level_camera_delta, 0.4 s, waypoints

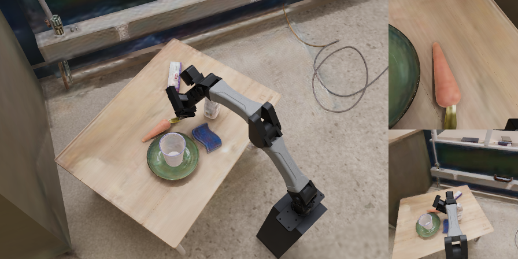R -61 1241 790, -67 73 -12, -39 -21 90, 42. Camera 1311, 0 87 50, 100 0 0

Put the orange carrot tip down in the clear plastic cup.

R484532499500499500499
